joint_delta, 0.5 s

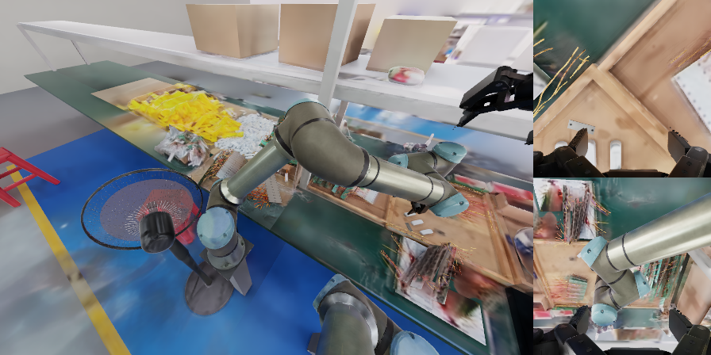R joints 77 -125 90 -85 -84 -11, 324 -189 559, 49 0 -87, 0 100 0, 87. L joints 36 -48 69 -119 -89 -8, 571 -273 89, 9 -9 -99, 71 70 0, 87. Camera -121 0 716, 57 38 -73, 55 -83 0

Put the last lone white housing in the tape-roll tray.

R500500500500500500501 L501468544488500501500
